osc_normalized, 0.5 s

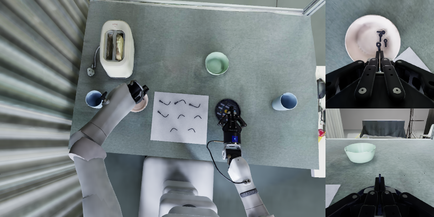R 466 -178 60, 99 -2 -17, -2 -100 0, 4. L 483 253 80, 6 -3 -100, 70 -71 7, 4. Camera 298 130 1049, 15 1 -99, 6 -100 0

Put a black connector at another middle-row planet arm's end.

[0.000, 0.000, 0.000, 0.000, 0.000, 0.000, 1.00, -0.096, -0.384, 0.022, -0.017, -0.009, 0.302, 0.98]
